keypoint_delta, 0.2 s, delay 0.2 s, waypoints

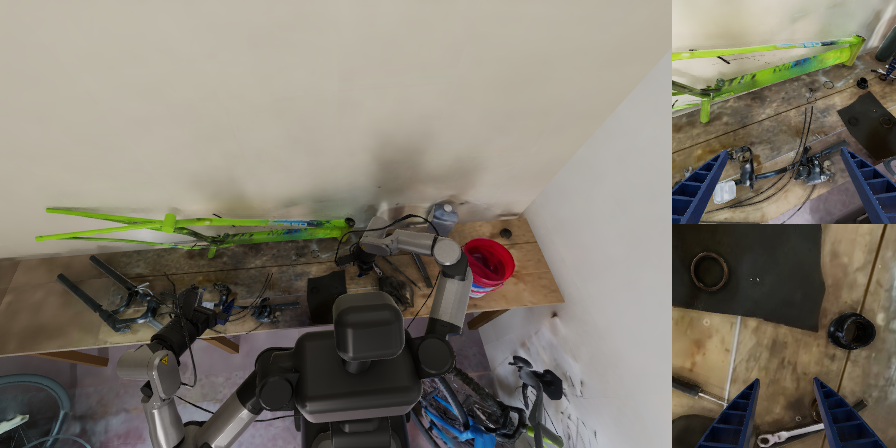R 70 1232 505, -18 98 -4, -31 -2 95, 49. L -393 967 305, 26 57 78, 95 -2 -30, 102. Camera 1293, -1 86 51, 100 2 0

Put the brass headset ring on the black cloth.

R525492563541502501511506498
